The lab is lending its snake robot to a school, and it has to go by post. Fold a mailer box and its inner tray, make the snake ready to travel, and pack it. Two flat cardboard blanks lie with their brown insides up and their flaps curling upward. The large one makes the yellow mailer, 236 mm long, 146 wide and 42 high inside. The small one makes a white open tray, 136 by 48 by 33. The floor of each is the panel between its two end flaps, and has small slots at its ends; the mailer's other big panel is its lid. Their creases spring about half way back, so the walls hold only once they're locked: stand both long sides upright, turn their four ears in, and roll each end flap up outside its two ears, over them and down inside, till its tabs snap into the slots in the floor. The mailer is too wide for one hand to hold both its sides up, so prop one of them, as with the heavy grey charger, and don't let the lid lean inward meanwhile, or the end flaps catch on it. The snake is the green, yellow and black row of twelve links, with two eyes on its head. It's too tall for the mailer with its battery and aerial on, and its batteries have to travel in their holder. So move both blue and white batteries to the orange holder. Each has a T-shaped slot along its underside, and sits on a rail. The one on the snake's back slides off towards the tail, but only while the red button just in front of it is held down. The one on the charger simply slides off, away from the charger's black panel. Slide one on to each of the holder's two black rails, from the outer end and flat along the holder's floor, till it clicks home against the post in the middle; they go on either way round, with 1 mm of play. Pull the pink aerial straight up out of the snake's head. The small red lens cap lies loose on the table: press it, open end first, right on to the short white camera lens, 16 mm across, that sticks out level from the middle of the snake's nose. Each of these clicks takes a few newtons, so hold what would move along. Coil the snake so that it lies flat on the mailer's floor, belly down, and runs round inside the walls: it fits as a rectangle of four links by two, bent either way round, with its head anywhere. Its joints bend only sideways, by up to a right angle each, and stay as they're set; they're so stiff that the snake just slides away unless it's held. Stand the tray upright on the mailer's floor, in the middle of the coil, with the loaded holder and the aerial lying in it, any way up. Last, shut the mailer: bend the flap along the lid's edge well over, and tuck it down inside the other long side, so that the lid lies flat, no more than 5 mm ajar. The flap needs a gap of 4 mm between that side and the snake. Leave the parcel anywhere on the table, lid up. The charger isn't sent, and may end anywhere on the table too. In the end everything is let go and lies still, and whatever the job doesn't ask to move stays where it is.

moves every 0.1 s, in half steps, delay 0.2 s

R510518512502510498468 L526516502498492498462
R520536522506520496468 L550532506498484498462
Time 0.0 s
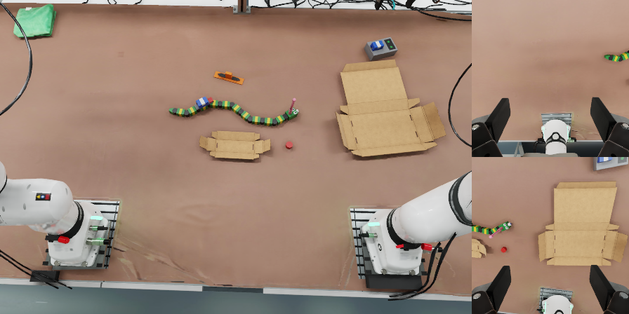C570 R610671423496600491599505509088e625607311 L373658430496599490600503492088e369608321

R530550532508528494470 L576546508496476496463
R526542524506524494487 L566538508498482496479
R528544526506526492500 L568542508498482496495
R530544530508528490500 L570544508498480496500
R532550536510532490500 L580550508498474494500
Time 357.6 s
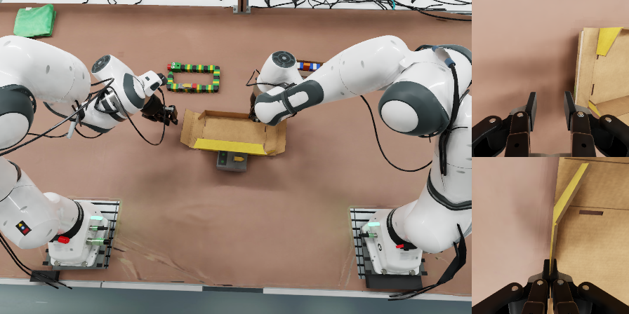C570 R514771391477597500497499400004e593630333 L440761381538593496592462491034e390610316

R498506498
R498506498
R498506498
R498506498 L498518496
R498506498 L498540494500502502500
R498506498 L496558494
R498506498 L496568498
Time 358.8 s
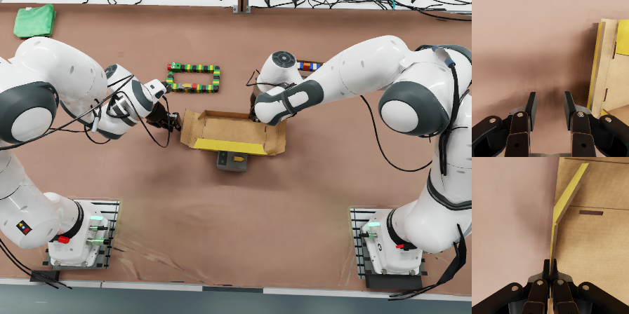C570 R514771391477597500497499400004e593630333 L443771379538592494592462490034e397615322

R498506498 L544500502
R498506498 L544498500
R498506498 L546496498502496504500
R498506498 L542494498500496498500
R498506498 L542492496500496492500
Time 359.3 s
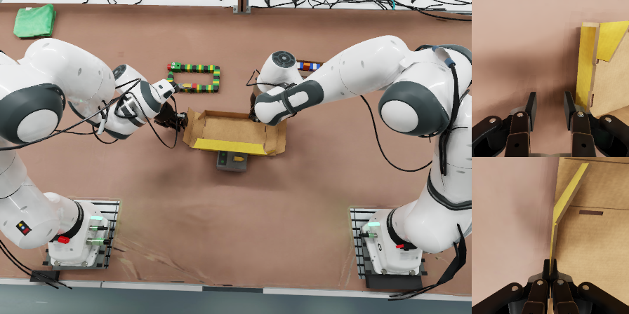C570 R514771391477597500497499400004e593630333 L449771379539592495591461489034e399616323

R498506498 L538482496498496484500
R498506498 L534472496498498480500
R496506498 L532464496496500478500
R496506498 L530456498498502476500
R496506498 L528454498498502482500
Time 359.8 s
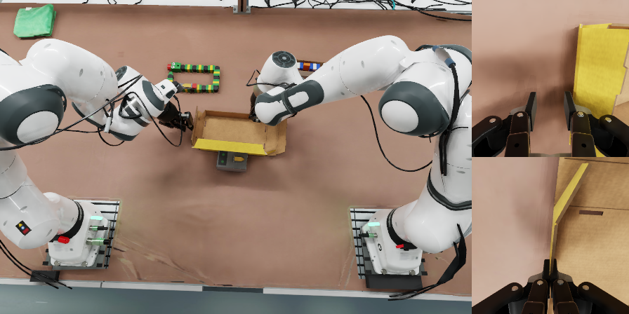C570 R514771391477597500497499400004e593630333 L455769379546589495588454492034e399616323

R496506498 L526454498500500488500
R496506498 L528460494502500494500
R496506498 L530468492
R496506498 L532476490
R496506498 L534482490
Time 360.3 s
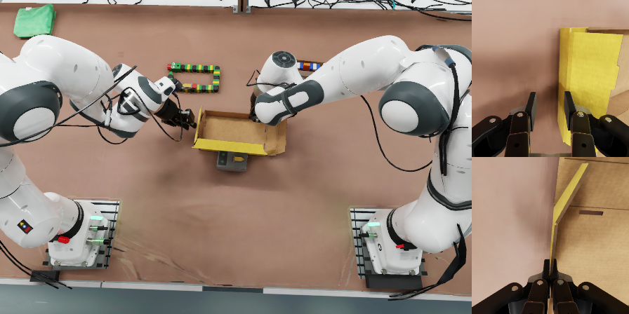C570 R514771391477597500497499400004e593630333 L458766379552585494585448491034e397615323

R496506498 L534488490
R496506498 L534494490
R496506498 L534498490
R496506498 L532504492500498506500
R496506498 L528508494500496512500
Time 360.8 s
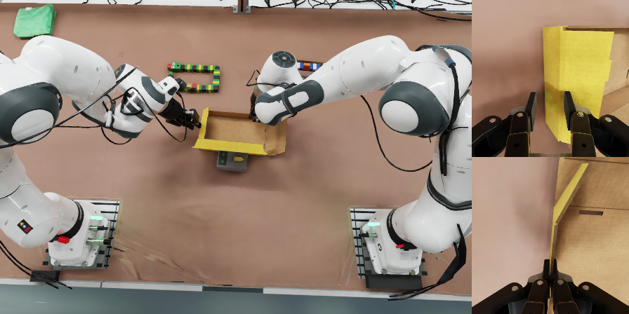C570 R514771391477597500497499400004e593630333 L463764378554584494584446490034e398615322

R496506498 L526512494500496516500
R496506498 L522514494500498518500
R496506498 L520516494502500518500
R496506498 L516518496502500524500
R496506498 L512520496502500532500
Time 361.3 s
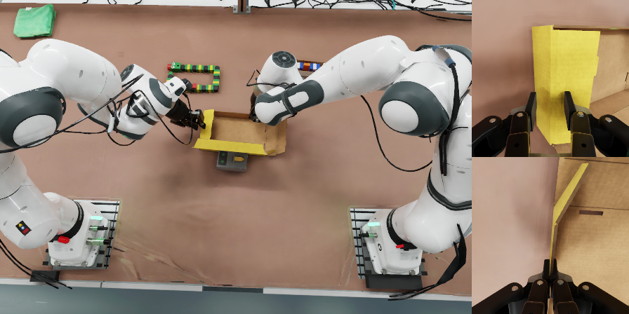C570 R514771391477597500497499400004e593630333 L467764378550587495586450491034e400616321

R496506498 L508524496504500538500
R496506498 L506526496504500542500
R496506498 L500528498506500546500
R496506498 L498530500508500548500
R494506500 L496532500508498546500
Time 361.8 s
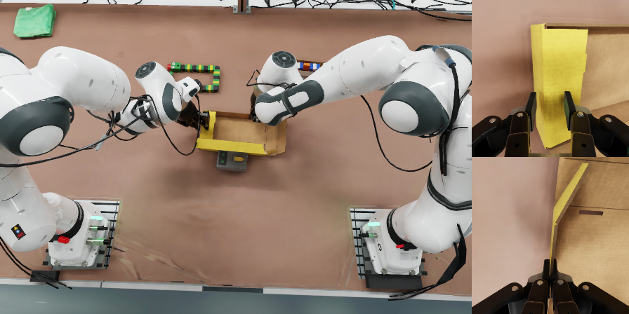C570 R514771391477597500497499400004e593630333 L469766377531595495595469490034e405617318

R494506500 L494530500506498542500
R494506500 L492526502504500530500
R494506500 L490520504504500520500
R494506500 L488514506504500512500
R494506500 L486508506502498508500
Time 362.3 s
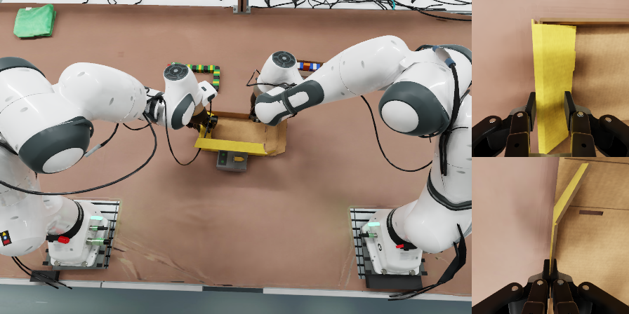C570 R514771391477597500497499400004e593630333 L470769376511599498599489489034e413620313

R494506500 L488504506502498508500
R494506500 L488504506502498508500
R494506500 L488504506502498506500
R494506500 L488504506
R494506500 L488504506
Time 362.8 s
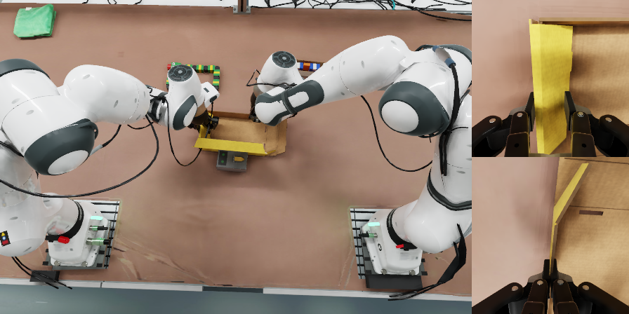C570 R514771391477597500497499400004e593630333 L469770376508600498599491489034e414621313

R494506500 L490504506
R494506500 L492502504
R494506500 L496500502
R494506500
R494506500
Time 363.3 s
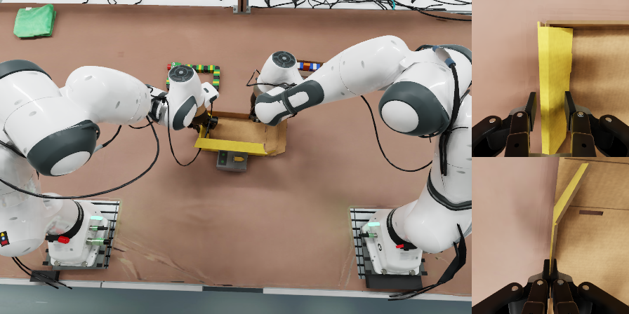C570 R514771391477597500497499400004e593630333 L468771377507600499599493490034e415621313

R494506500 L496498500502500510466
R494506500 L492496500502500520466
R494506500 L496496500502500518466
R496506500 L500500498500500510482
R498506502 L500500500500500504490
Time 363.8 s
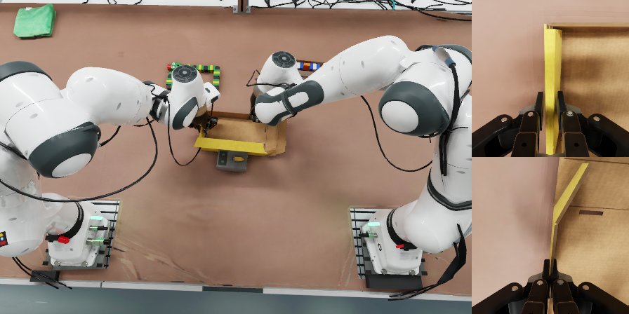C570 R514771391477597500497499400004e593630333 L467770377502600500599498490014e415621312

R498506502 L502500500500500502490
R498506502 L502500500500500500490
R498506502
R498506502
R498506502
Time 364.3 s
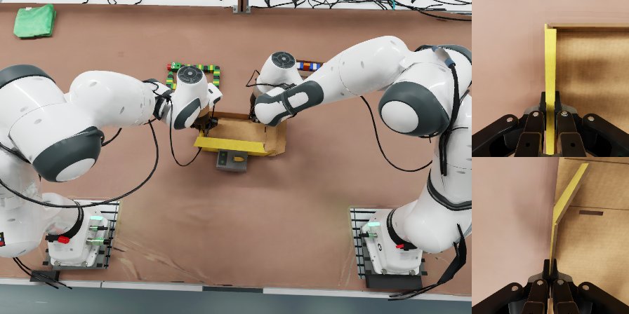C570 R514771391477597500497499400004e593630333 L467770377499600500599501490010e417622310

R498506502
R498506502
R498506502
R498506502
R498506502
R498506502502498502522
R498504502502498502522
R498504502502498502522
R490496516504500504509 L506500498
R484488526506500506500 L508498496
R484488526506500506500 L508498496
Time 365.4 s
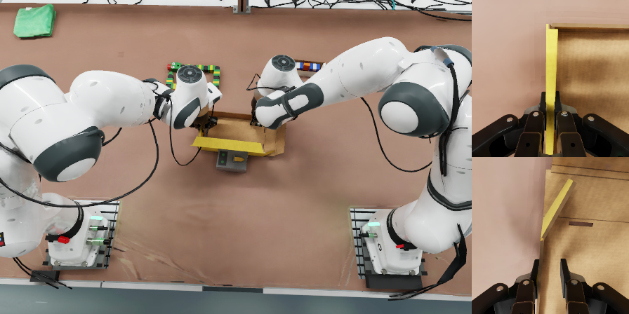C570 R515773388479598498497497400026e593630333 L466770378498600500600502490010e417622311

R484488526506500506500 L508498496
R488490522 L508498496
R490494516 L508498496
R494498512 L506498496
R498500508 L506498496
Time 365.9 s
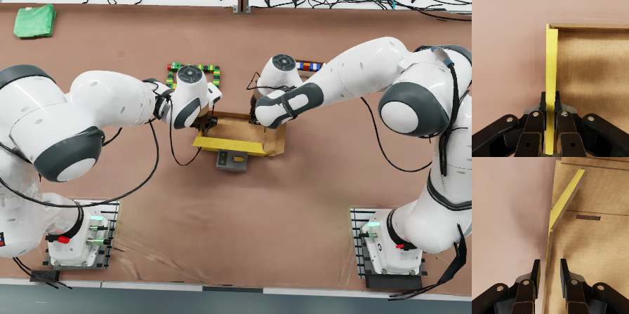C570 R513771390477597501497500400026e593630333 L466770378498600500599502490010e417622311

R500504504 L504498496
R502504502 L502498496
R500478500 L502500496
R500448500 L502500496
R502434496 L502500496
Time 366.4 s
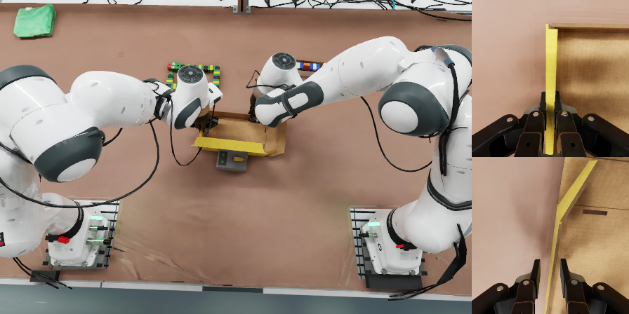C570 R513771391477597501497500400026e594629332 L467770378498600501599502490010e417622310

R510424490 L502500496
R528428480496502498500
R544436472496504500500
R562450464496506500500
R572462456494506500500
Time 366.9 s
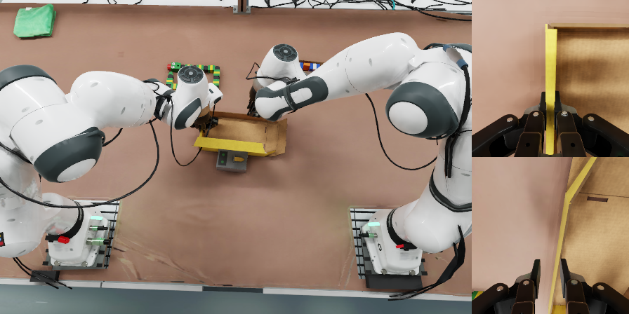C570 R513762394476597502497502400026e596626330 L467770377498600500599502490010e417622310

R586472451496508500500
R588478451496508500500
R584482454498508502500
R560484462
R552484464
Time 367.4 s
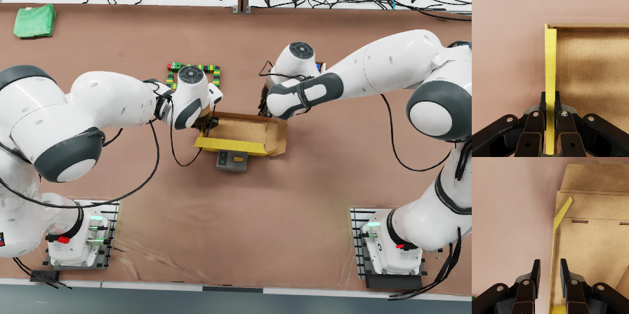C570 R525759390475597501493499400026e602620326 L467770377499600500599502490010e417622310

R546486466500506500500
R544486468
R540486470
R532484474
R528488476
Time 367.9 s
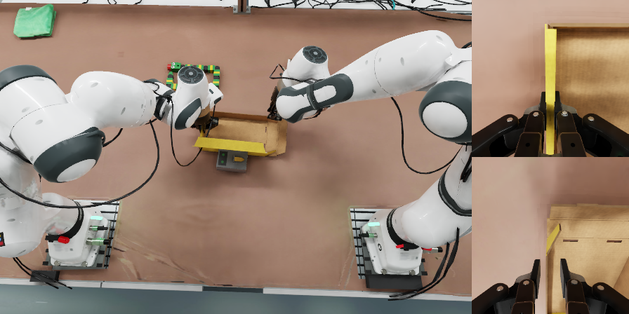C570 R532759388475597501492499400026e605617324 L467770377499600500599501490010e417622310

R524492478500504502500
R524496478
R526498478
R524498478
R518494480
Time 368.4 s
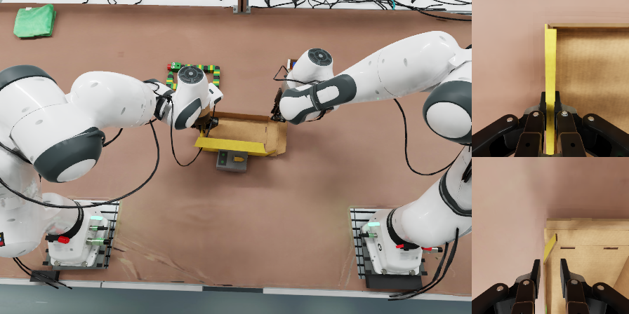C570 R535760387475597502491499400026e606616323 L467770377499600500599501490010e417622310

R514492482
R510490484
R510488484
R510488484
R510488484
R510488486
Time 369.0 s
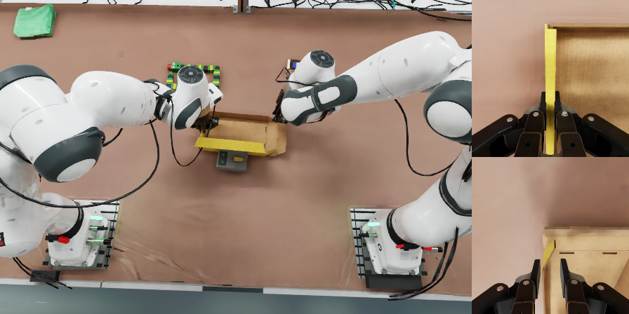C570 R536761386475597502491499400026e607616323 L467770377499600500599501490010e417622310

R510488488
R506490492
R504494496
hold
R498504502
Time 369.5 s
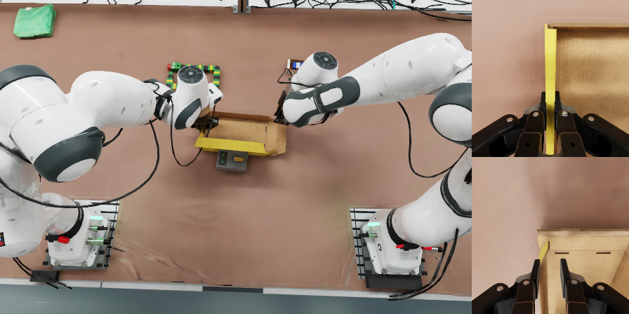C570 R537759384475597502490499401026e608615321 L467770377499600500599501490010e417622310

R498504502
R496504502
R496504502
R496504502
R496504502
R496504502
R496504502
R498528504500502502530
R498552504500502502530
R498564504500502502528
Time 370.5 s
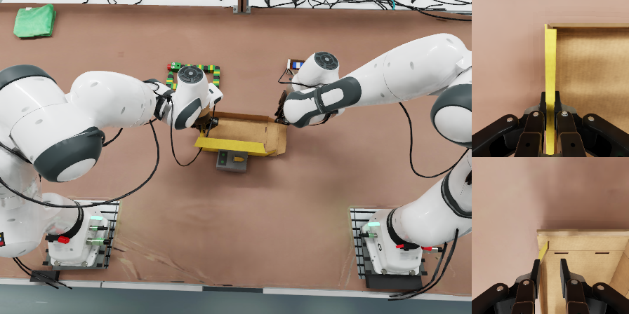C570 R538759384475597502489500401026e608615321 L467770377499600500599501490010e417622310

R498568500500500500515
R494550490
R490530482
R484512470
R482504458
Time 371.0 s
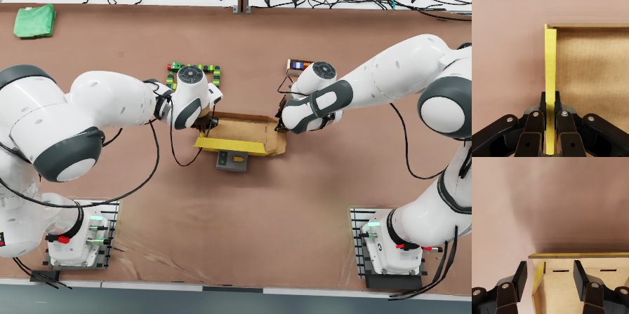C570 R538770382475597502489499401056e605619326 L467770377499600500599501490010e417622310

R478502452
R474502450
R476498458
R480494464
R488476478
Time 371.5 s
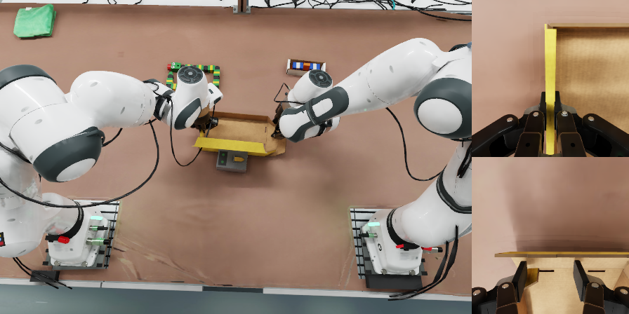C570 R534771376474596502491499400056e604619326 L467770377499600500599501490010e417622310

R496458488
R506438496
R512422494
R514428486
R518440480
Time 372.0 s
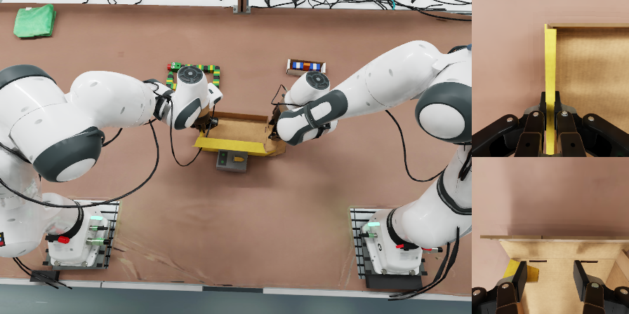C570 R532766375473596502491500400056e604617323 L467770377499600500599501490010e417622310

R518464450
R516482428498506498500
R514492422
R512492430
R512490444
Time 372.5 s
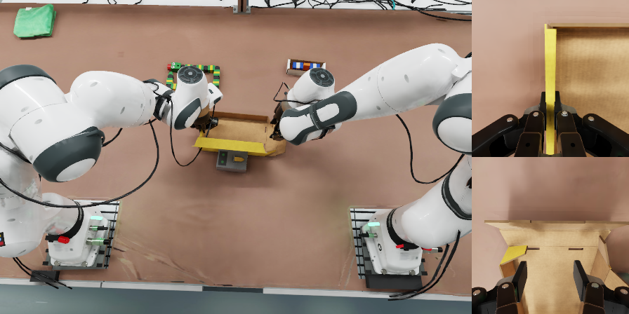C570 R533761370473596502491499400056e606613317 L467770377499600500599501490010e417622310

R512488454
R510486460
R508486466
R508486470
R506486472
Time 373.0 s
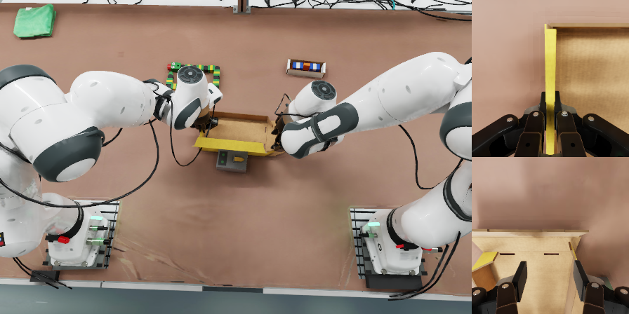C570 R534762361473596501491498400056e606612314 L467770377499600500599501490010e417622310

R506486472
R504486472
R504486476
R504484482
R504484488
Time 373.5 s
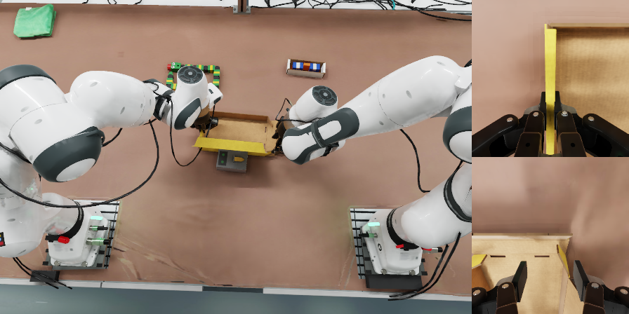C570 R534762357474596501491498400056e606611312 L467770377499600500599501490010e417622310

R504484490
R502484490
R502484490
R502486492
R504488494
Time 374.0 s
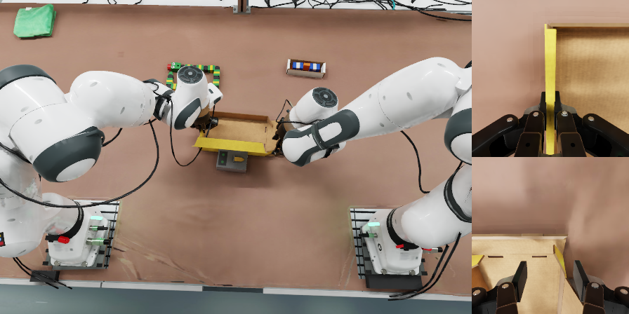C570 R534762356474596502490499401056e606610311 L467770377499600500599501490010e417622310

R504494500
R504498504
R504504504
R500506504
R498506502
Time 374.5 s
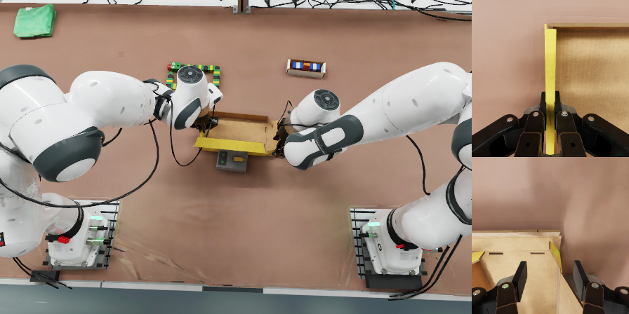C570 R535760355474596503488500401056e607609308 L467770377499600500599501490010e417622310

R496504500
R496504498
R496504498
R496504500
R498504500
R498504500
R496528500
R496550502
R496560504
R494564510
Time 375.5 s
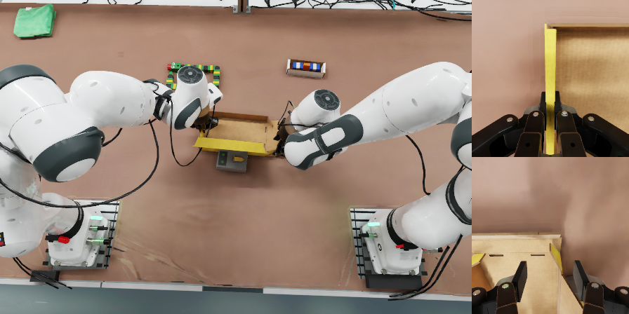C570 R535761355474597503488500401056e607610309 L467770377499600500599501490010e417622310

R492546524
R492530538
R490514552502494502500
R490506562504494502500
R484504560502494500500
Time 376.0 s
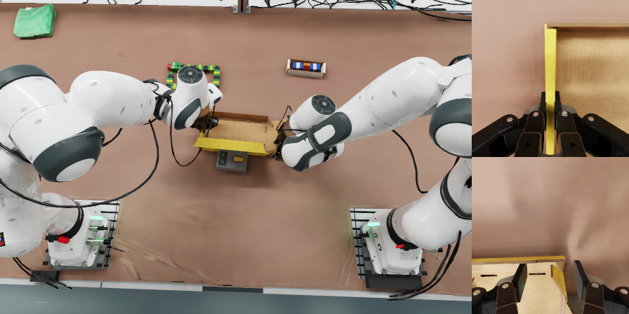C570 R536770357475597502487499401056e603615318 L467770377499600500599501490010e417622310

R478506556
R476504544
R476500534
R482484520
R488468510
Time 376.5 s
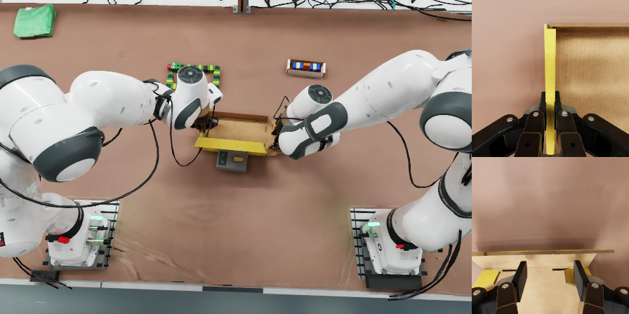C570 R533770366474597502488499401056e602616320 L467770377499600500599501490010e417622310

R498442504
R506416498
R508424498
R512440496
R516466494
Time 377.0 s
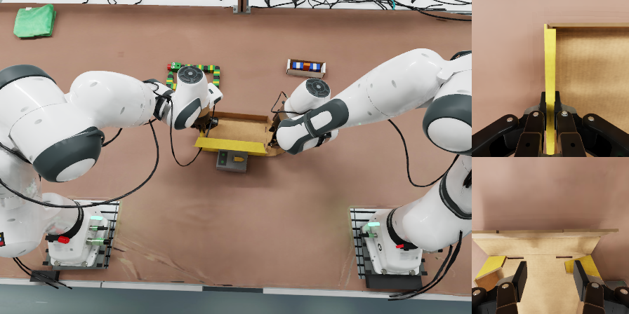C570 R531765367474596501489499401056e603615318 L467770377499600500599501490010e417622310

R518484492
R516492492
R514492494
R512490496
R508490498
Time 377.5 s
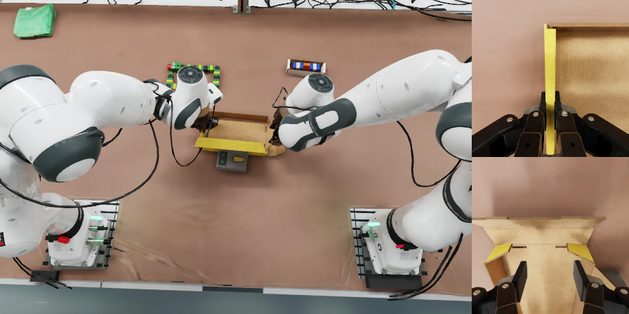C570 R532760366474597502489499401056e605612314 L467770377499600500599501490010e417622310

R506492500
R504496502
hold
hold
hold
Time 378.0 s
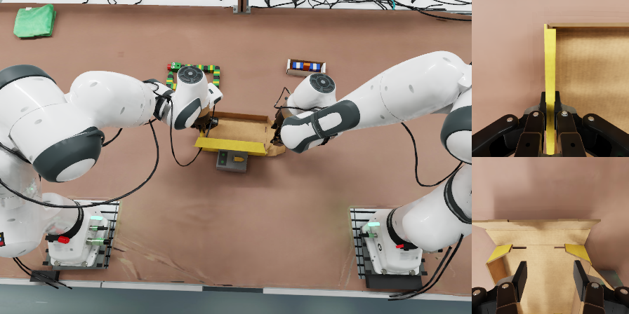C570 R533758366475597502489500401056e606611312 L467770377499600500599501490010e417622310

hold
R496502498
R496502498
hold
hold
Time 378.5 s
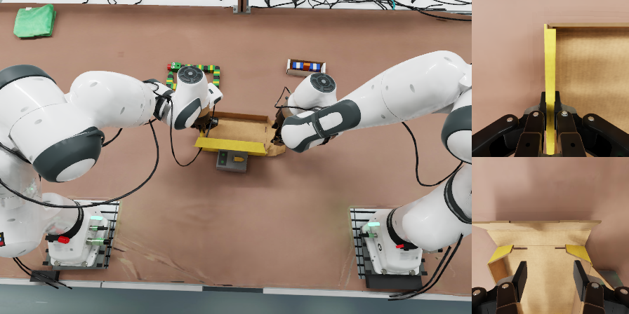C570 R533758366475597502489500401056e607611312 L467770377499600500599501490010e417622310

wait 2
R504494502504490502478
R510484502508480502478
R518476504512466502479
R526468504516458502500
R530466504518454502500
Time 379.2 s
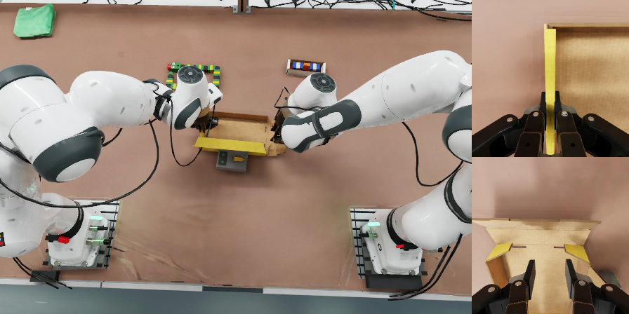C570 R533758366474597502496501400034e607610312 L467770377499600500599501490010e417622310

R532468500518452502500
R530474498518450502500
R530480496518450502500
R530486496518450502500
R528490498518450504500
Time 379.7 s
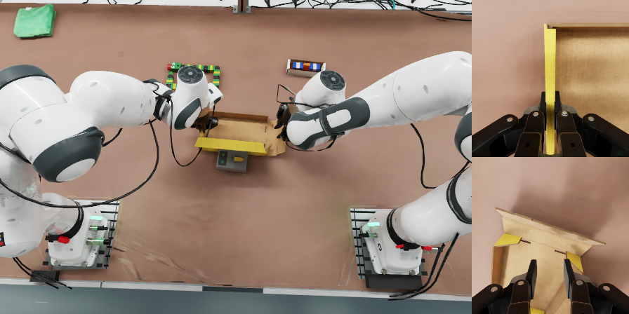C570 R538755367472596504526512404034e611608309 L467770377499600500599501490010e417622310

R528494500520450504500
R528496504522450504500
R528496506522450504500
R528498506522452502500
R528498506522452502500
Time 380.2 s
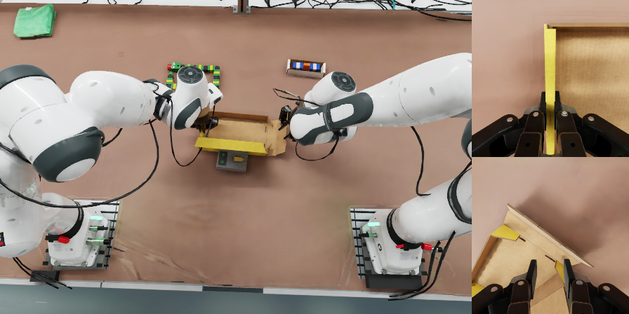C570 R543755366470595503553520417034e612608308 L467770377499600500599501490010e417622310

R528500506522452502500
R528502506522450504500
R528502506522450504500
R528504508522450502500
R526506508522452502500
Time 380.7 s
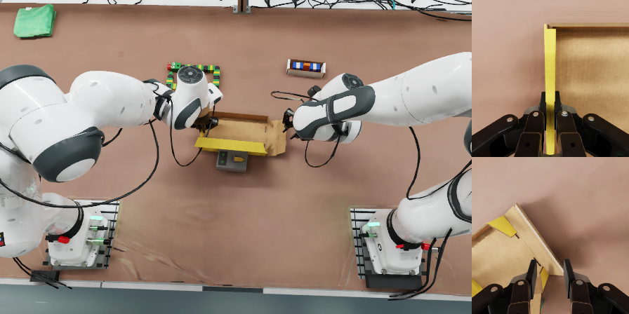C570 R547757367467594503575529440034e613608308 L467770377499600500599501490010e417622310

R524510506522452502500
R522512504520456502500
R516510504516466502500
R512514504512474502500
R510516504512478502500
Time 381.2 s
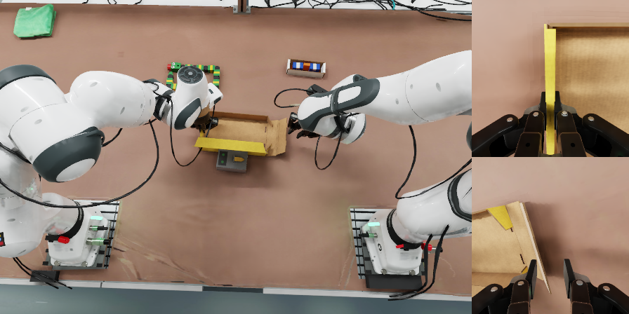C570 R553758367464593503589535472034e615608309 L467770377499600500599501490010e417622310

R508520504510478502500
R510522506510478502500
R508520506510482502500
R504516508508488502500
R498510508506494502500
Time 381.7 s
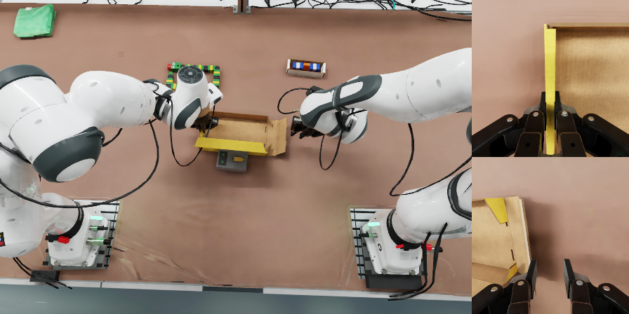C570 R555760367463593503592537485034e616608311 L467770377499600500599501490010e417622310

R494506508
R492504508
R492504508
R494504508
R494504508
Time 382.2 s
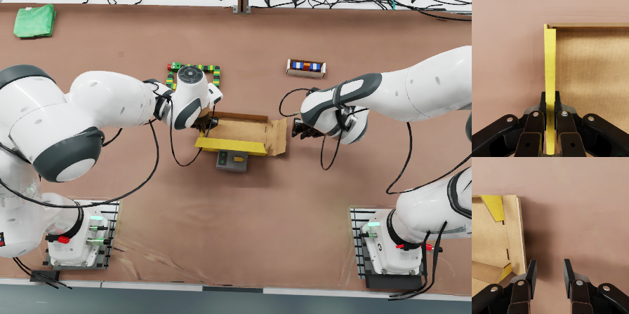C570 R556761367463593504592537489034e616609313 L467770377499600500599501490010e417622310

R496502506
R496502504
R500500502
hold
hold
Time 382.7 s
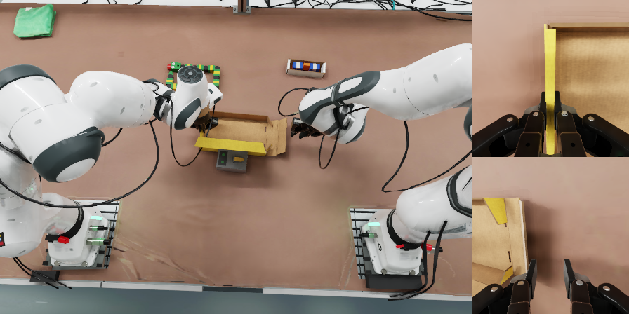C570 R555762368462593504592538490034e616609314 L467770377499600500599501490010e417622310

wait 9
R500518498492498500500
R500540500484498500500
R498558498484498500500
R494570498486500500500
R476560496490500500500
